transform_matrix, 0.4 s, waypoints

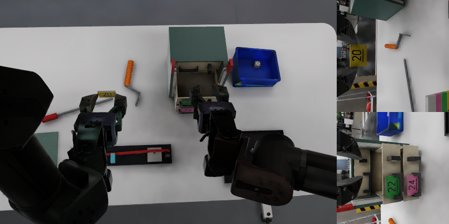R 540 -122 146, 84 1 -54, -2 100 0, 32. L 504 132 168, 83 0 -55, -1 100 -1, 43. Camera 174 11 858, 38 -4 -92, -2 -100 4
right matrix: -0.541 -0.017 0.841 0.540 -0.012 1.000 0.013 -0.122 -0.841 -0.003 -0.541 0.146; gripper: 0.032
left matrix: -0.553 -0.009 0.833 0.504 -0.015 1.000 0.002 0.132 -0.833 -0.011 -0.553 0.168; gripper: 0.043

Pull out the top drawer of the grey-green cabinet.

right matrix: -0.638 -0.015 0.770 0.563 -0.007 1.000 0.013 -0.138 -0.770 0.003 -0.638 0.156; gripper: 0.023
left matrix: -0.553 -0.010 0.833 0.504 -0.015 1.000 0.002 0.132 -0.833 -0.012 -0.553 0.168; gripper: 0.032
